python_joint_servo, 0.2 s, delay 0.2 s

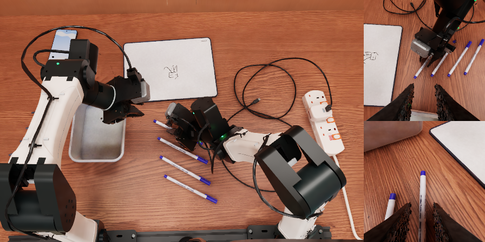R joints 36 109 44 20 -21 -18, 320 45 28, 35 67 -65, 88 -47 -1, 25. L joints -3 98 80 -67 40 81, 320 124 178, 4 -64 -76, -100 -7 1, 25. Camera 7 24 905, 35 -1 -93, -3 -100 0
right.servo_j([0.625, 1.897, 0.767, 0.346, -0.362, -0.318])
right.gripper.move(0.025)
left.servo_j([-0.053, 1.705, 1.392, -1.170, 0.692, 1.414])
left.gripper.move(0.025)

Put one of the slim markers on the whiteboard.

right.servo_j([0.624, 1.946, 0.752, 0.397, -0.355, -0.308])
right.gripper.move(0.024)
left.gripper.move(0.024)
